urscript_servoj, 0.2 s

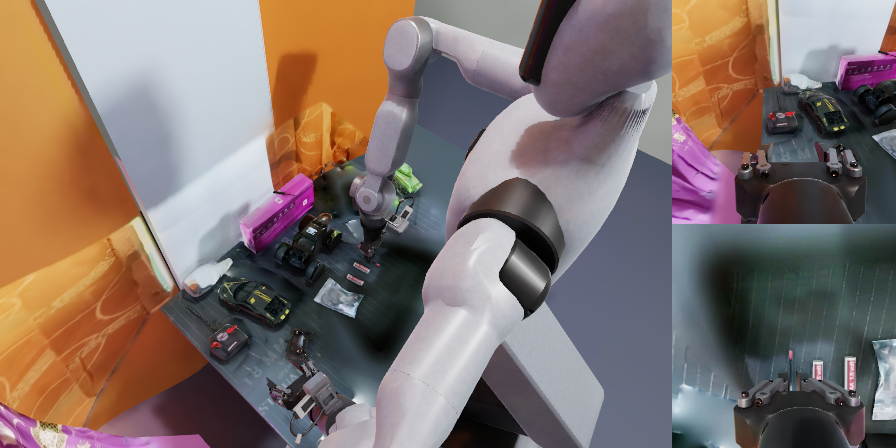R joints 23 80 -123 91 -12 -3 -30, 329 -120 12, 0 -1 -100, 0 100 -1, 12. L joints 31 -3 77 -115 -59 -32 -31, 304 327 172, 79 -22 -58, -26 -96 0, 59. Camera -11 598 1203, 33 -52 -79, -84 -54 0
servoj([0.3963, 1.4010, -2.1432, 1.5855, -0.2165, -0.0502, -0.5276]) # right
rq_move(222) # right
servoj([0.5412, -0.0507, 1.3511, -2.0097, -1.0217, -0.5609, -0.5346]) # left
rq_move(86) # left

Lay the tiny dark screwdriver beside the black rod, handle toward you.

servoj([0.4209, 1.3914, -2.1354, 1.6151, -0.2149, -0.0520, -0.5414]) # right
rq_move(223) # right
rq_move(85) # left
